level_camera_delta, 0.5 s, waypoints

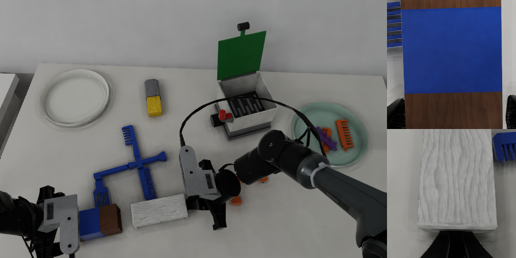R -2 665 198, -59 80 -11, -20 -1 98, 13. L -260 657 144, 29 96 7, 21 1 -98, 73. Camera 688, 0 86 51, 100 0 0

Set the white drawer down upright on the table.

R504456492488511499487 L517417512514505498501
